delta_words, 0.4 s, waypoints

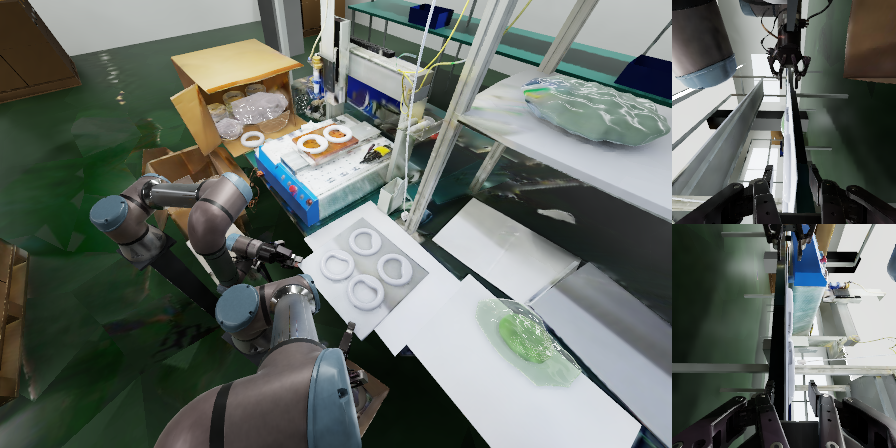R 53 858 233, 37 1 93, 1 -100 0, 44. L -138 858 475, 95 0 -32, 0 100 0, 45. Camera 864, 0 79 62, 100 0 0

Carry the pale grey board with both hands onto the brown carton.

R right 4 down 1 away 12 tipaway 0 open 1 L right 11 down 1 near 5 tipaway 0
